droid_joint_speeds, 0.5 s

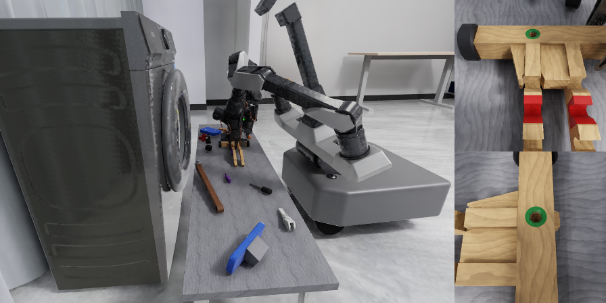R joints 36 129 -16 -60 -17 32, 212 -183 319, 27 9 -96, -5 -99 -11, 37. L joints -50 145 -97 10 -1 49, 281 -86 331, -2 -41 -91, -100 6 0, 11. Camera 451 1023 770, -12 -92 -37, -99 13 -1

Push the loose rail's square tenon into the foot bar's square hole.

[-0.01, 0.01, 0.00, -0.01, 0.01, 0.00, 0.55, 0.00, 0.00, -0.02, 0.01, 0.00, 0.00, 0.73]
